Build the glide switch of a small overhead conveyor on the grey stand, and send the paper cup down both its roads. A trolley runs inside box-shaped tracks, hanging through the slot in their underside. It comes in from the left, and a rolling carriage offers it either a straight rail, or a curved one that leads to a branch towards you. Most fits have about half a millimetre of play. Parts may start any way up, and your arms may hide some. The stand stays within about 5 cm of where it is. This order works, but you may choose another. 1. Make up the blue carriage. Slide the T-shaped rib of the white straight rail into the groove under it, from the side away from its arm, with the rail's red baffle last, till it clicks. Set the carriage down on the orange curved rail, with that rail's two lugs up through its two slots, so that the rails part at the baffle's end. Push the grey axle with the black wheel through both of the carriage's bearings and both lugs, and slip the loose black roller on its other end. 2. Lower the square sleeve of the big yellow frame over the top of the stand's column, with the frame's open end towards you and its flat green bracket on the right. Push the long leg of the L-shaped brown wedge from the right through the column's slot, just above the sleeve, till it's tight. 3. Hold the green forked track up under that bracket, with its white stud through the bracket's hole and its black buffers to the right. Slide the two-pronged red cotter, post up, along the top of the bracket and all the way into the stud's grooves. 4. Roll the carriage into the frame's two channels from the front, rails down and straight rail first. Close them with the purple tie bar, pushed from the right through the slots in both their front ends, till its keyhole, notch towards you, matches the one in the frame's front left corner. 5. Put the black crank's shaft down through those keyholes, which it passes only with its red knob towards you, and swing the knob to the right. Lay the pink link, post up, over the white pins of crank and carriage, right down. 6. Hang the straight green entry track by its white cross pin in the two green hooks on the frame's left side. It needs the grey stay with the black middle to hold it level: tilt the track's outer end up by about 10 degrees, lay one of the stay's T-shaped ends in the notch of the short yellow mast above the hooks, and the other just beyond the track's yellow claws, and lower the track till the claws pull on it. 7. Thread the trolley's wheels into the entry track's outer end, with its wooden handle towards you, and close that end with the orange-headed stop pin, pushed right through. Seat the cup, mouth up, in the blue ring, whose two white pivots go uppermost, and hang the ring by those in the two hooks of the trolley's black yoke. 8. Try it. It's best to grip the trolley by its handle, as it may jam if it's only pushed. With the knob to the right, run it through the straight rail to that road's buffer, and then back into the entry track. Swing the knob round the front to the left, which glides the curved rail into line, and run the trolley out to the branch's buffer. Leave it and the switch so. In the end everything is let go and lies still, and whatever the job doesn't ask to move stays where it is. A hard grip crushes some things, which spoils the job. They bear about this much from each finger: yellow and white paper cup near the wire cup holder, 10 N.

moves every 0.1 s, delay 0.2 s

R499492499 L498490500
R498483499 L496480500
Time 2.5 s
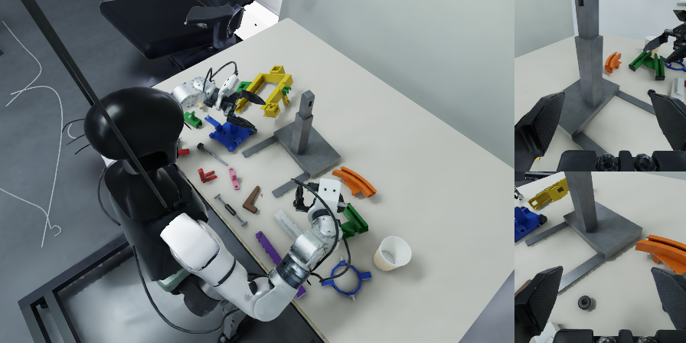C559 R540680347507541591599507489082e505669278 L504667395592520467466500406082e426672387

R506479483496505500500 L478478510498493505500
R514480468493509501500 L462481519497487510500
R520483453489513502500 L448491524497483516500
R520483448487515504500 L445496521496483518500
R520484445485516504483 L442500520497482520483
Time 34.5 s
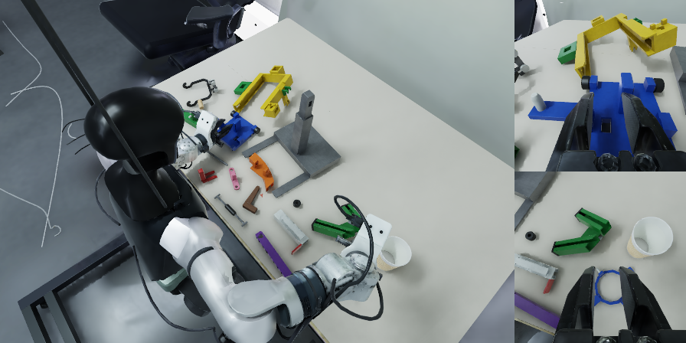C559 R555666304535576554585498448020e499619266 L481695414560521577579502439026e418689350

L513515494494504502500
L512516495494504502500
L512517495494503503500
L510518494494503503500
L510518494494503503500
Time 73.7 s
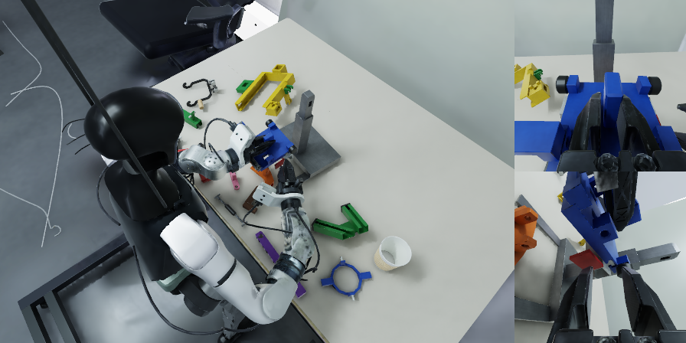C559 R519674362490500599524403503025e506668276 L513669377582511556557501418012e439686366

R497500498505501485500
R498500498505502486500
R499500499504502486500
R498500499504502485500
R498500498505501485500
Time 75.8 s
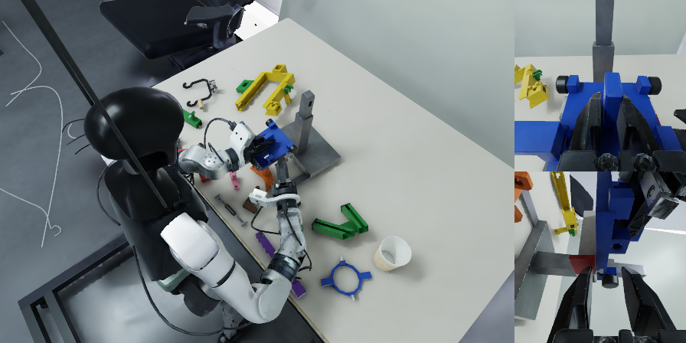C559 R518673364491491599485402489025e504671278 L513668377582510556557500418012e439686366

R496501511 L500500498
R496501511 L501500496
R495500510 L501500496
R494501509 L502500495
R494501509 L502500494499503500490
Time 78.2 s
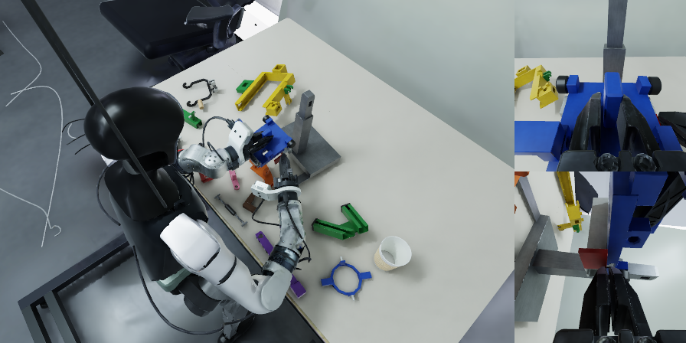C559 R519674368494493600485402492000e505672281 L512667380579509560561501420012e438686366

R500501494500499500519 L504500491498504499490
R497503490 L503498492498504499490
R496502488 L503498494499503498490
R495500493 L501498498
R495498494501497501500 L500497500
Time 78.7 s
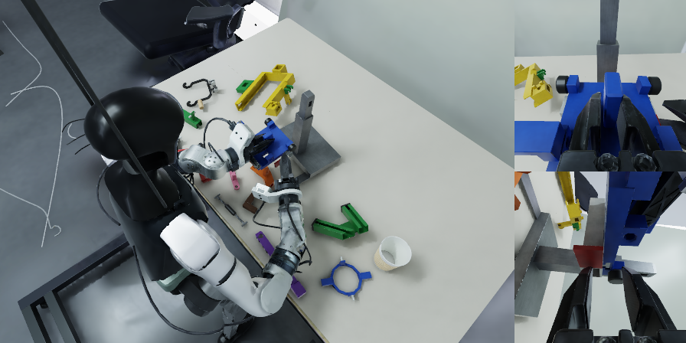C559 R520675366495493600484402492025e504671280 L513669377582511556557500418012e438686366

R494500494501497501500 L499499501
R493500492501497502500 L499500502
R495500492 L499500502
R495499492 L499500502
R498498494 L499500502
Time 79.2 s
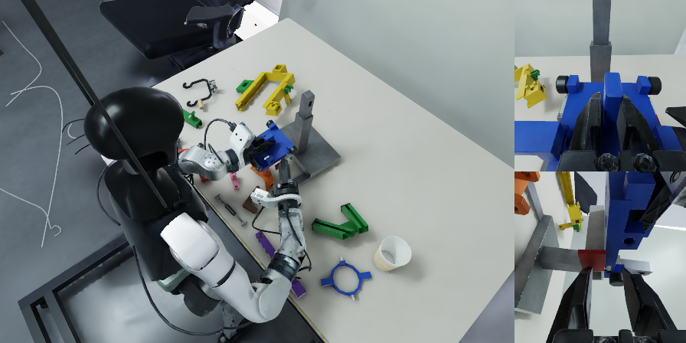C559 R518675363493492599485402491025e504671277 L513668376583510555555499417012e438686366

R500498497 L499500503
R502499499 L499500503
R503500499 L499500502
R503500499 L499500502
R503500499
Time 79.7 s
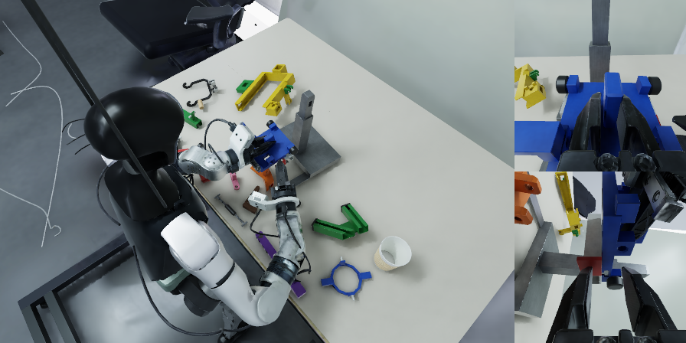C559 R517674362491491599486402490025e503670276 L513668376583510555555499417012e438686366

R503500499
R503501499
R502501499
hold
hold
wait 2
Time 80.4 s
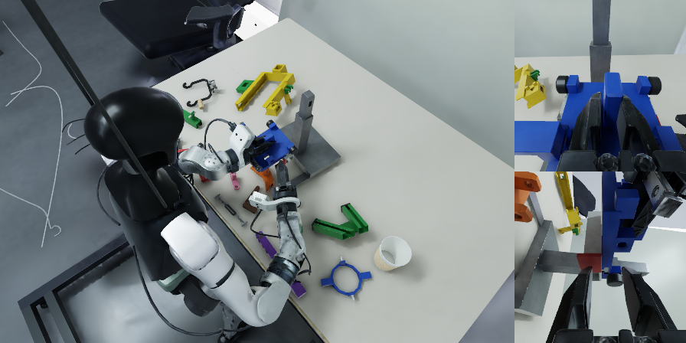C559 R517674361492492599486402490025e503670275 L513668376583510555555499417012e438686366

R501500498 L499500501
R503500496 L499500502500500501490
R505500493
R506500491
R504500493 L500499498
R503500496500499500500 L500498498
R499500500
R497500503
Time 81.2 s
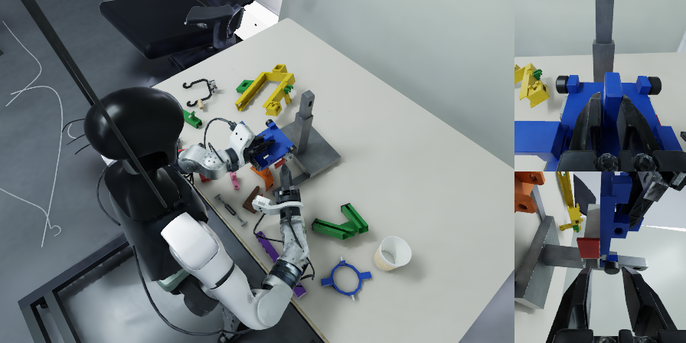C559 R519674358492491599486402490025e503669274 L513668377582511556556500417012e438686366

R495499505
R494499506
R494500506
R493501507
R493501506
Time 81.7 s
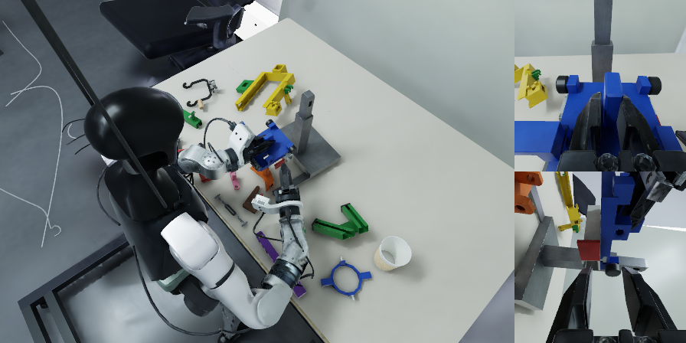C559 R519674359492491599486402490025e503669274 L513668377583511555555500417012e438686366

R494501505
R496501503
R497501502
R497501502
R497501502
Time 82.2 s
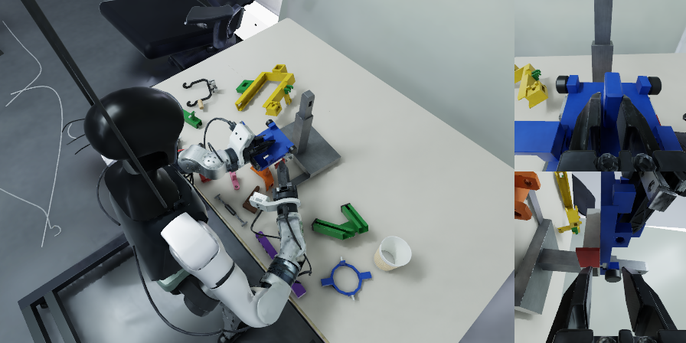C559 R517674361492491599486402490025e503670275 L513668377583511555555500417012e438686366

R497501502
R497501501
hold
hold
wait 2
R500500506
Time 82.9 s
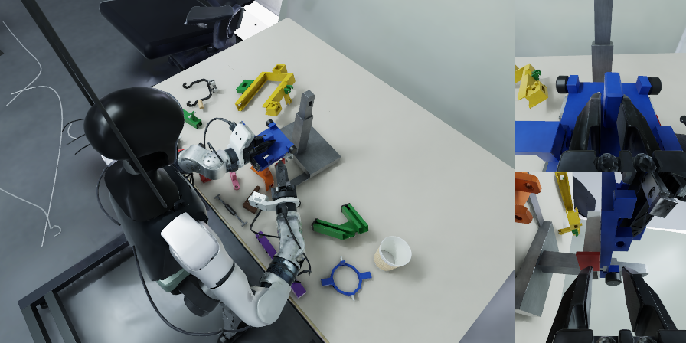C559 R517674361491492599485402490025e503670276 L513668377583511555555500417012e438686366

R499499511
R500499510
R501501508
R500501509 L501501498
R499500510 L501500497
R498500509 L502500496
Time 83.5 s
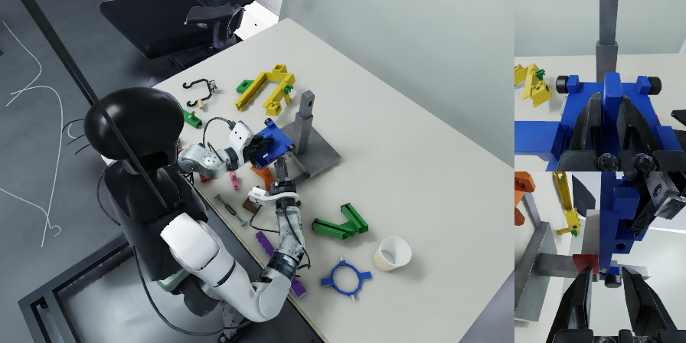C559 R517674365492492599485402490025e504671278 L512668378581510558558500418012e438686366

R497500508 L502501495
R496500508 L502501495
R496499508 L503501494
R495499506 L503501493499503500490
R495499504 L503501492499504500490
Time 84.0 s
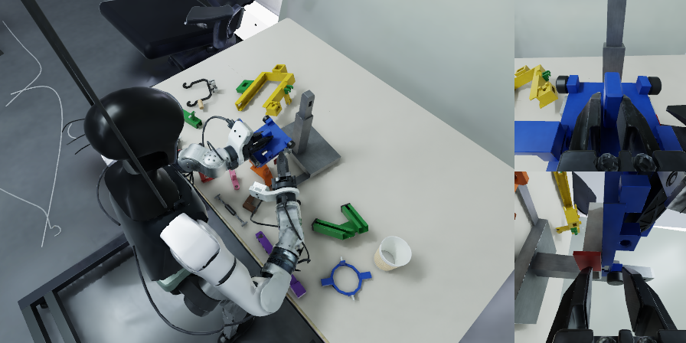C559 R518674368493492599485402491025e504672281 L511668380579509560560501420012e438686367

R495499503501498500475 L504501492498504500490
R495499503501498500475 L504501492498504499490
R494495502503497501488 L504501492498504500490
R493496502502497501500 L504501492499504500490
R493496502502497501500 L504502492499504500490
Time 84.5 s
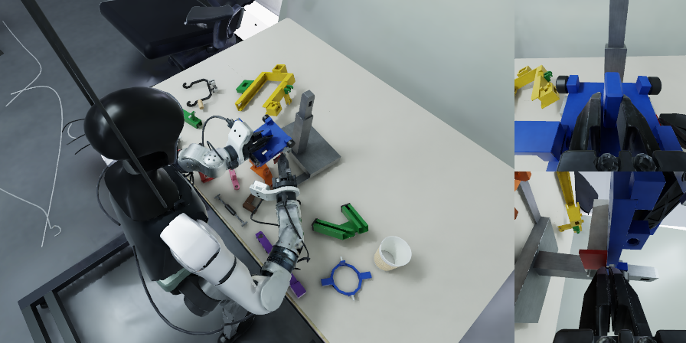C559 R518674369494493600485402492000e504672281 L511667380579509560561501420012e438686367

R493496502501497500500 L504502492499504500490
R493496502501497500500 L504502492499504500490
R493496502501497500500 L504502492499504500490
R493496502502497501500 L504502492498504500490
R493496502502497501500 L504502492498504500490
R493496502502497501500 L504502492498504500490
R493496502502497501500 L504502492499504500490
R493497502501497501500 L504502492498504500490
R493496502502497501500 L504502492498504500490
R497498501501498500525 L504502492498504500490
R500500500501500500525 L504502492498504500490
R499501494500499500518 L504502492498504500490
R497502490 L503501492498504499490
R495500488 L502501494499503500490
R495497493501497500500 L501500498
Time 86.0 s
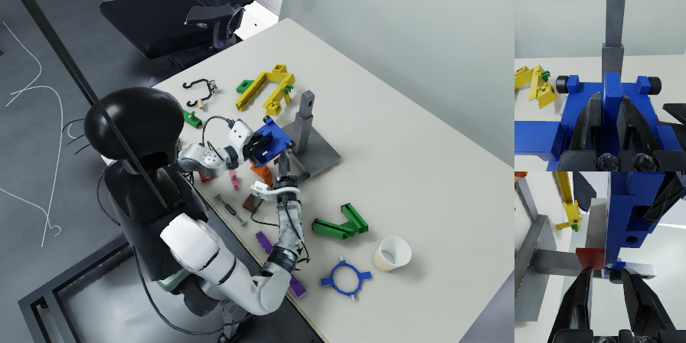C559 R519675367495493600484402492024e504672280 L512668378581510558558501418012e438686367

R494496494502496501500
R494496493502496501500
R495497492502497501500
R496497491
R497496491 L499500502
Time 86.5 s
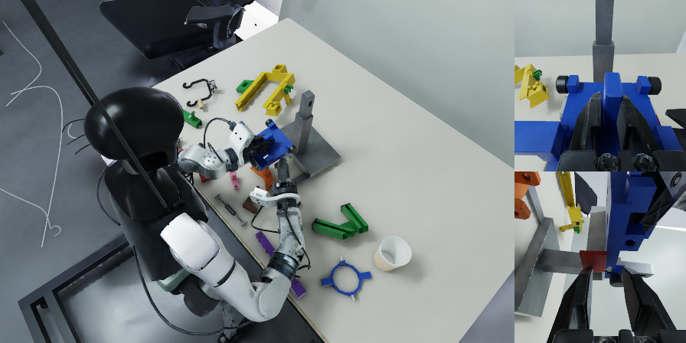C559 R518675363492492599485402491025e504671277 L513668377583511555555500417012e438686366

R499496494 L499501502
R501496497 L499501502
R501497499 L499501502
R501497499 L499500502
R502498499 L499500502
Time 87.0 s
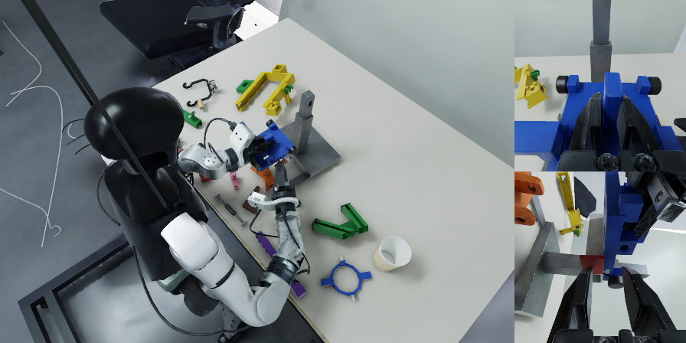C559 R516675361491492599485402491025e503670276 L513668376583510555555500416012e438686366

R502498499
R502498499
hold
hold
hold
hold
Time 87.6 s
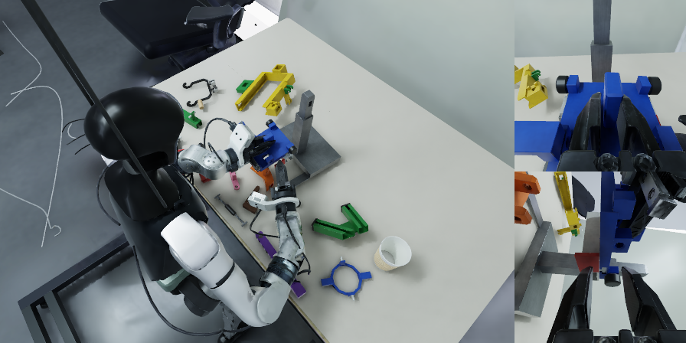C559 R517674361491491599485402490025e503670275 L513668376583511555555500417012e438686366

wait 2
R501500498 L499501499
R503500496 L498502498
R505500493 L496503497
R506501491 L495503495
R505500493 L494503495
R504500495 L493503496501501500490
R500500500 L494501499502502501490
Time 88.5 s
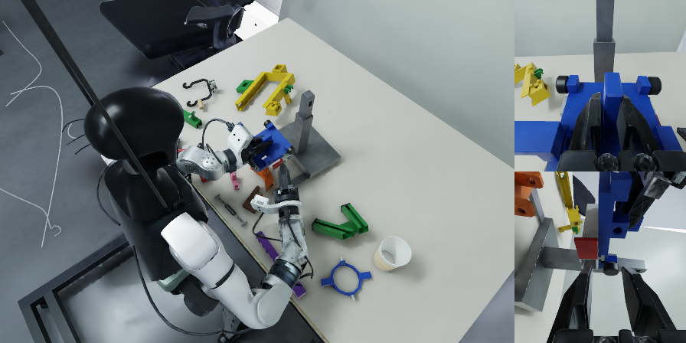C559 R519674359491491599485402490025e503669274 L511669376582511556556501417012e436686367

R498500503 L495499501503503502490
R496501505 L496499502503503502490
R495501506 L496499503503503502490
R494501506 L496498503503503502490
R494501507 L496498503503503502490
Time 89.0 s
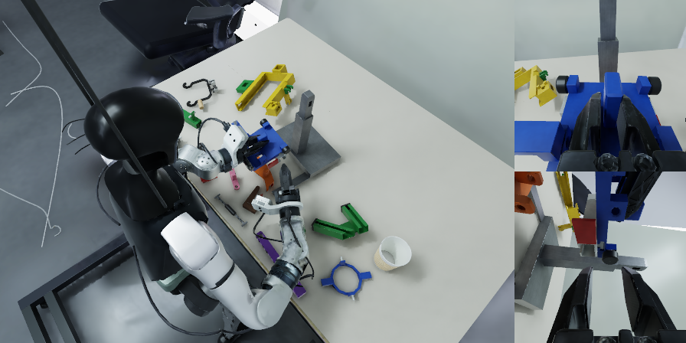C559 R519674359492490599486402489025e503669274 L509669378583509555554506416012e434686369

R494501506 L496498503504503502490
R495501505 L497498503504503502490
R496502503 L499498502
R496502502 L502498500499501500490
R497501502 L505498499497499498490
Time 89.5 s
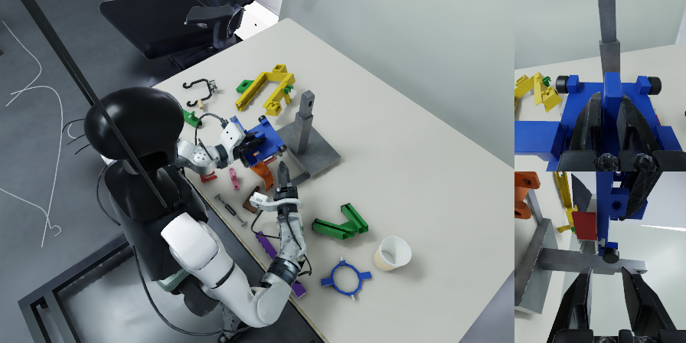C559 R518674361492491599486402490025e503670275 L507668379585509552550513415012e432685371

R497501502 L507500498496499498490
R497501501 L508502499496498498490e508499499
R497501501 L508506500496497500490
L508506498496498500490
L508507497495498500490
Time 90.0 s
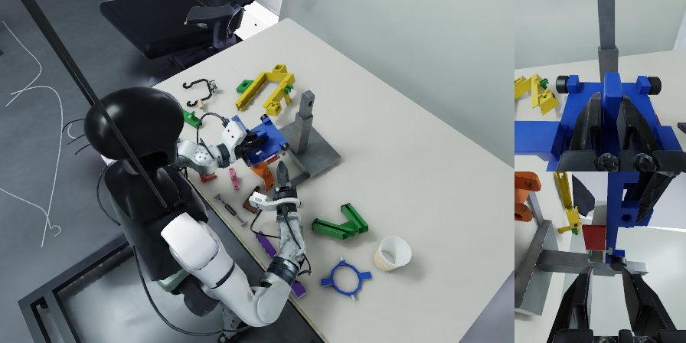C559 R517674361491491599485402489025e503670275 L509666378585507553553507415012e434685370

L508506497495498500490
L508506497496497499490
L507505499497497500490
L506505499
L504504499
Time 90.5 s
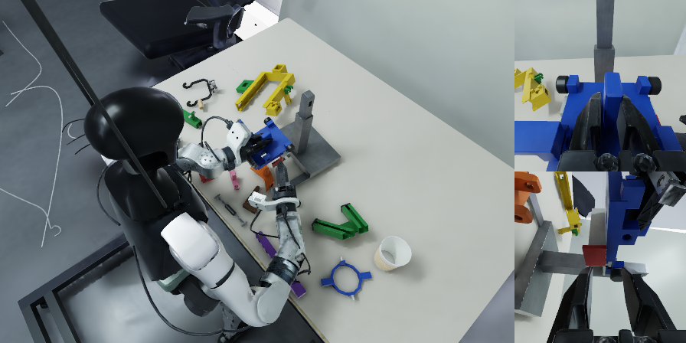C559 R517674361491491599485402490025e503670275 L512667377583508555555500417012e437685368

L503505500
L502504499
L502504499
L502504499
L502503500
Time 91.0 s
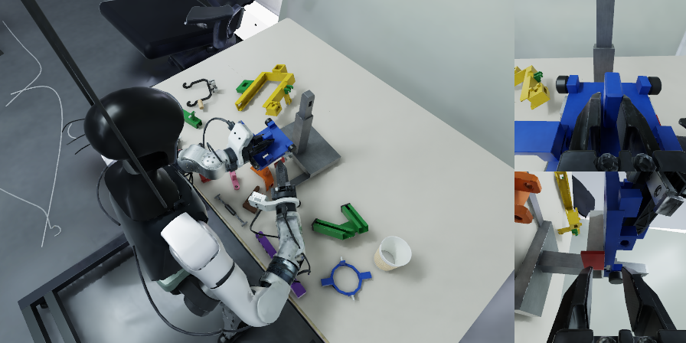C559 R517674361491491599485402490025e503670275 L512667377583509556556499417012e438685368

hold
hold
hold
hold
R500499506500499501500
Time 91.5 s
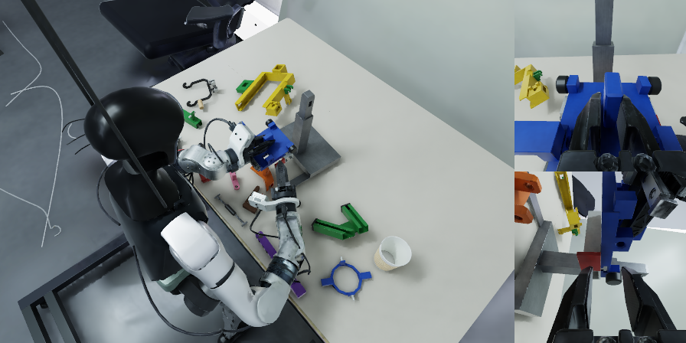C559 R517674361491491599485402490025e503670276 L513668377582510556556500417012e438685367

R500499512
R500499511
R500500509
R499499509 L501500498
R499499510 L501500497
R498498510 L502500496
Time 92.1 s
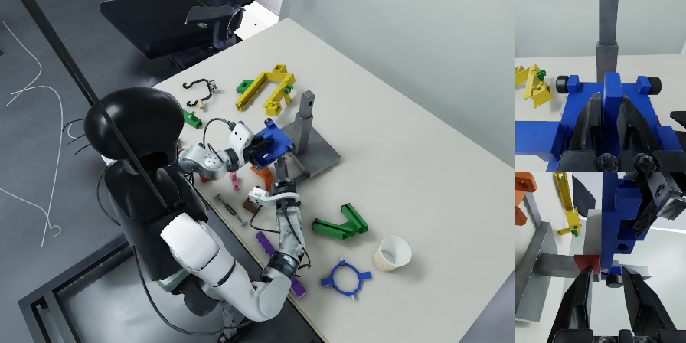C559 R517674365492491599486402490025e504671279 L512668378581509558559501419012e438685368

R497498509 L502500495499503499490
R496498509 L502500494498503499490
R495498508 L502500494498503499490
R495498507 L503501493498503499490
R494498505 L503501492498504500490
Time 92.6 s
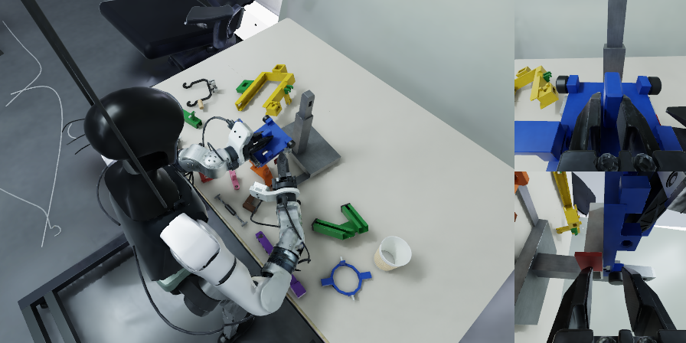C559 R518674368493491599486401491025e504672281 L512668380579508561561501421012e438685368

R494498503501497500475 L503501491498504500490
R494498503501497500476 L503501491498505500490
R493494503502496500488 L503501491498505500490
R493495503502496500500 L503500491498505499490
R493495503502496500500 L503500491498504499490
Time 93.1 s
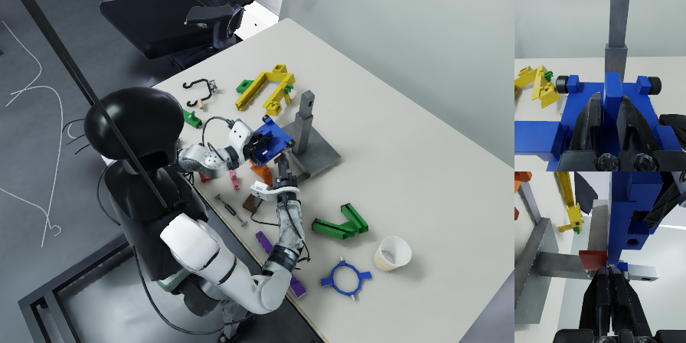C559 R518675369494493600486401492000e505672282 L512668380579509561561501421012e438685368

R493495503502497500500 L503501491498504499490
R492496503501497500500 L503501491498504500490
R492496503501497500500 L503501491498504500490
R492496503501497500500 L503501491498505500490
R493496502502497500500 L503501491498505500490
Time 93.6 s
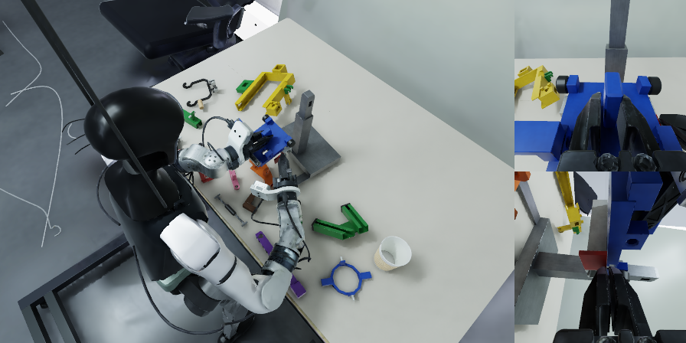C559 R518675369494493600485401492000e505672282 L511668380579508561562501421012e438685368

R493496502502496501500 L504501491498505500490
R493496502502496501500 L503501491498505500490
R493496502502497501500 L503501491498505500490
R493495503501497500500 L503500491499505500490
R496498501501498500525 L503500491499504500490
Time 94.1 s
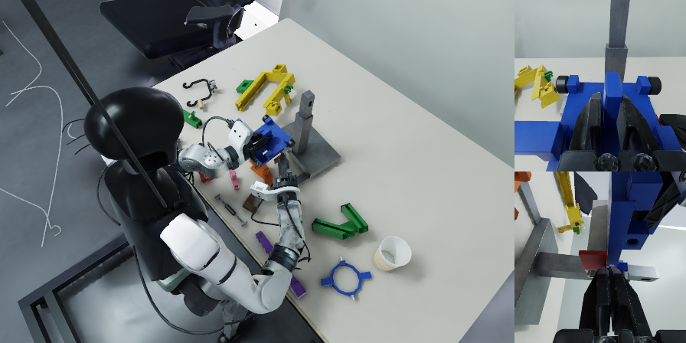C559 R518675369493493600486401492000e505672282 L512668380579509561561501421012e438685368

R500500500500499501525 L503500491498504500490
R499500494500499501519 L503499491498504499490
R497501490 L503498492498504498490
R495498489501497500500 L502498494499503498490
R495495494502497500500 L500498498
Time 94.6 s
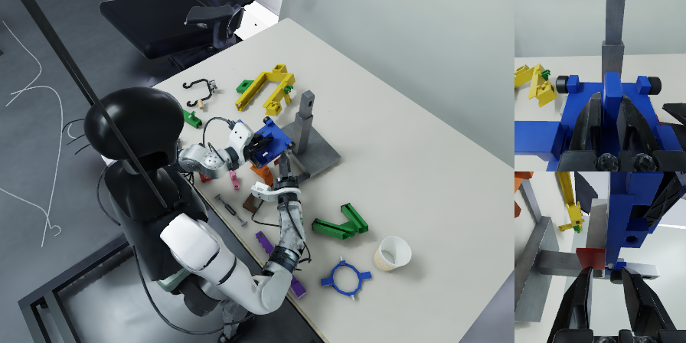C559 R519676367495494600486401493025e505672281 L512669378581510558558501419012e438685367

R494496495502496500500
R494496493502497500500
R494496492502497500500
R496495492502498500500
R497494493 L499500502
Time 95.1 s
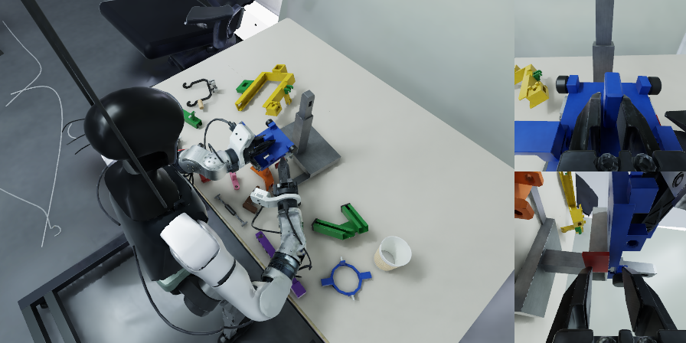C559 R518676363492493599486401492025e504671278 L513668377583510555556499417012e438685367

R499495495 L499500502
R501495498 L499501502
R502496499 L499501502
R502496499
R502497499
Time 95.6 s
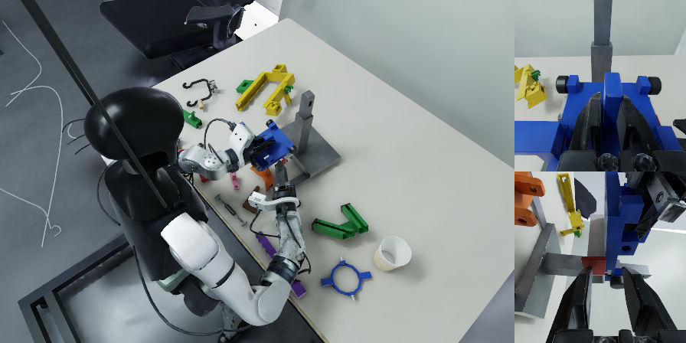C559 R516675362490492599486401491025e503670276 L513668376583510555556499417012e438685367

R502497499
R501498499
R501498500
hold
hold
hold
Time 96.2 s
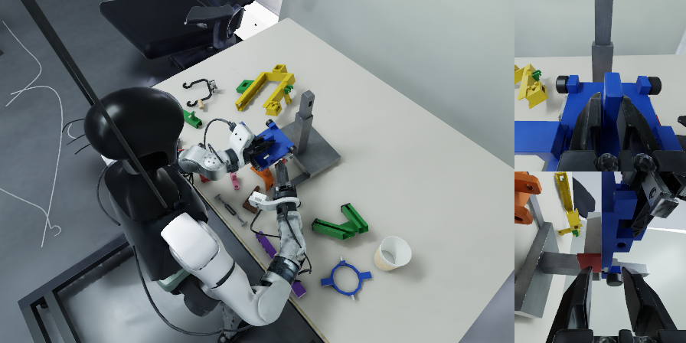C559 R517674361490491599486401490025e504670276 L513668377583509556556499417012e438685367

R502500498
R503500496
R506500493
R507501491
R506501492
R504501495
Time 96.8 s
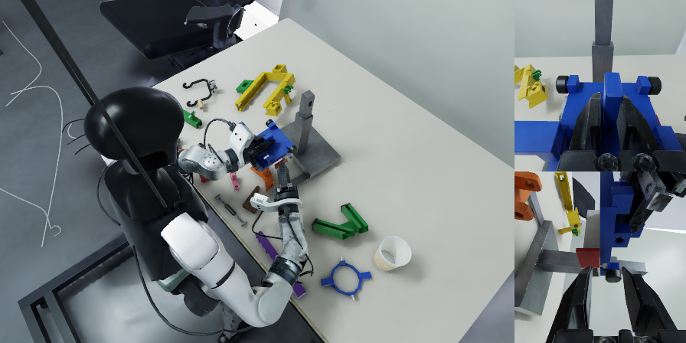C559 R518674360490491599486402490025e504669275 L513668377583509556556499417012e438685367

R501500499
R499501502
R497501504
R496500505
R495501505
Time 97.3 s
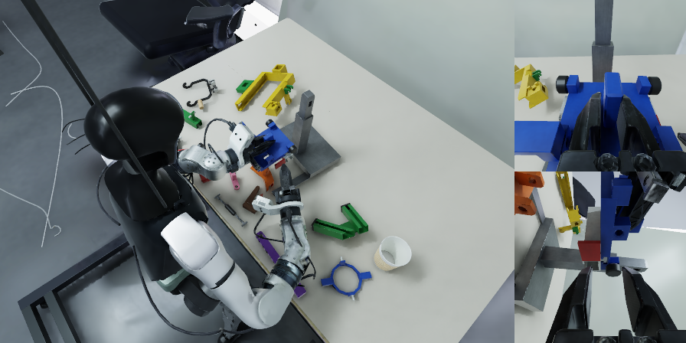C559 R519674359491491599486401490025e504668275 L513668377583509556556499417012e438685367

R495501506
R495501505
R496502504
R497502503
R497502502
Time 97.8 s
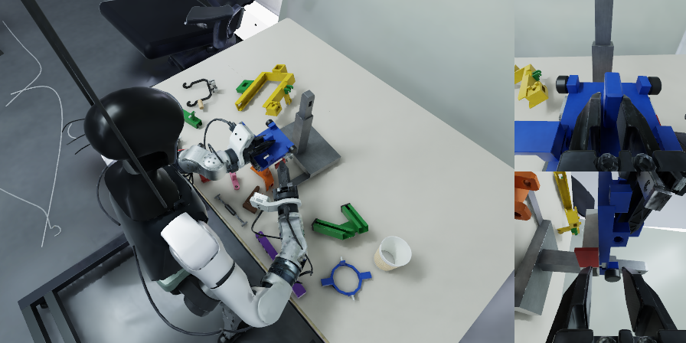C559 R518674361491491599486401489025e504669275 L513668377583509556556499417012e438685367

R498502501
R498502501
R498502501
R499501501
hold
hold
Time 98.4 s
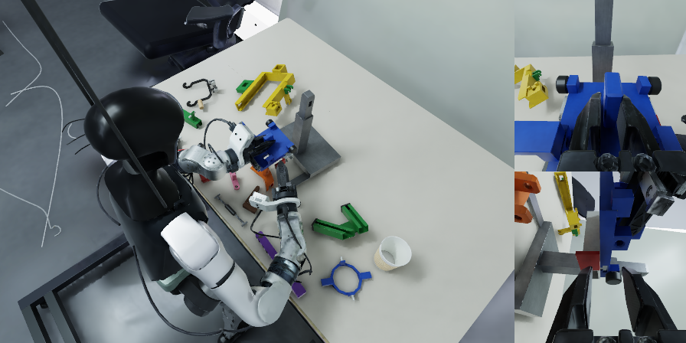C559 R517674361491491599486401490025e504670276 L513668377583509556556499417012e438685367

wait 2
R499500506500500499500
R498500512500500498500
R499500511
R500502509
R499501508 L501500496
R498500509 L502500496
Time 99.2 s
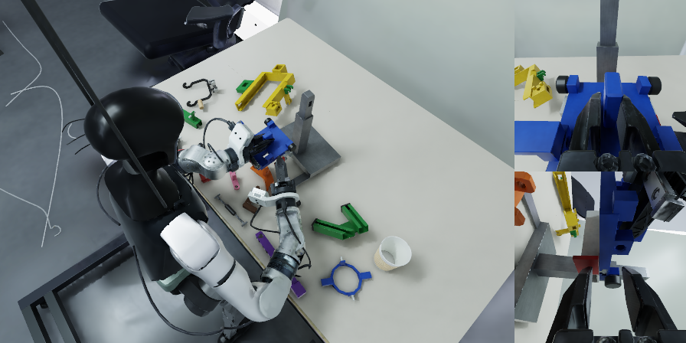C559 R517674365491491599484402490025e504671278 L512668378581509558558500419012e438685368

R498499509 L502500494499503501490
R497499508 L502500494499503500490
R496499508 L503500493499504500490
R496498508 L503498493499504499490
R496498506 L503498493499504499490
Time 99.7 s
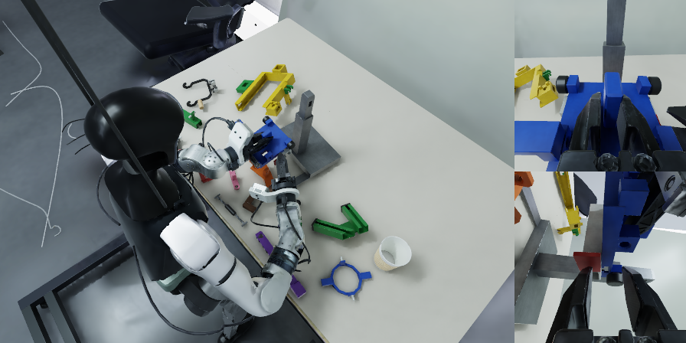C559 R518674368492492599484402491026e505672281 L512668380579509560560502420012e438685368

R495498504 L504498491498504499490
R495498503501498500475 L504498491498505499490
R495498503501498500475 L504498491498505499490
R493495502503497500487 L504499491499505499490
R492494502503497500500 L504499491499504499490
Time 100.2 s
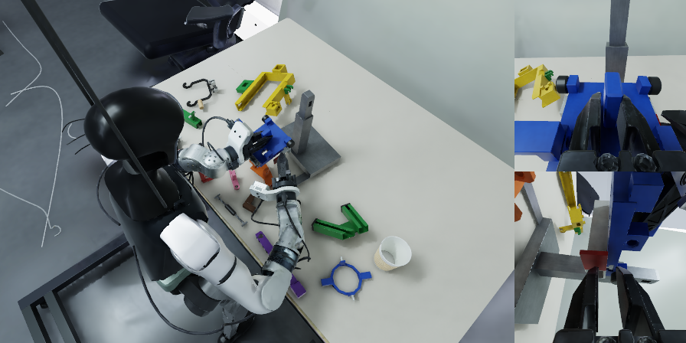C559 R518675369494494600484402493000e505672282 L511668380579509561561501421012e438685368

R492494502502497500500 L504498491499504499490
R493495502502497501500 L504499491499504500490
R492495502502497501500 L504499491499504500490
R493495502502497501500 L504499491499505500490
R492495502502497501500 L504499491499505499490
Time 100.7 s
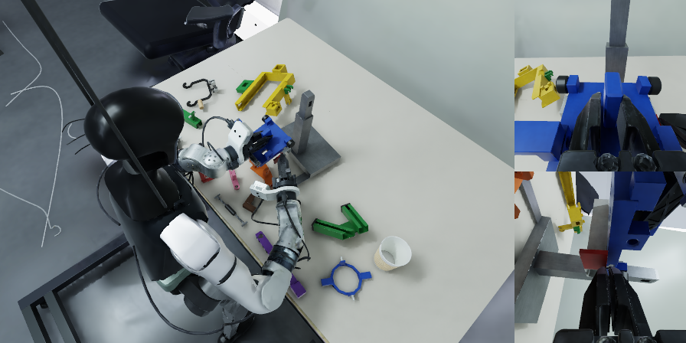C559 R518675369494493600483402492000e505672282 L511668380579509561561501421012e438685368

R492495502502497501500 L504499491499505499490
R492495502502497501500 L504498491499505499490
R492495502502497501500 L504499491499504499490
R492495502502497501500 L504499491499504499490
R492495502502496501500 L504499491499505499490
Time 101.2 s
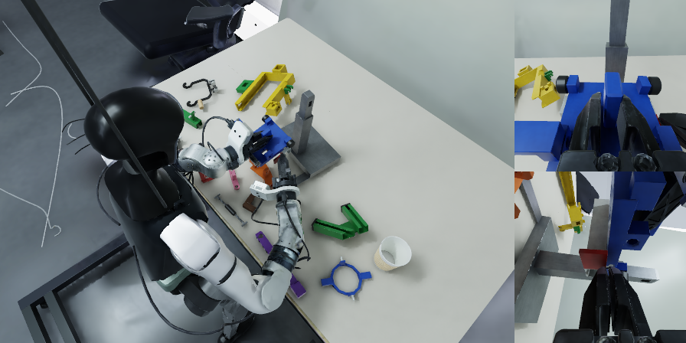C559 R518675369494494600483402493000e505672282 L511668380579509561561501421012e438685368

R492496502502496501500 L504499491499505500490
R496498501501498500525 L504499490498505500490
R499501500500500499525 L504500490498505500490
R499501495501500499519 L504498491498504499490
R497501490500498500500 L504496492498504497490
R495498487501497501500 L503496493499503497490
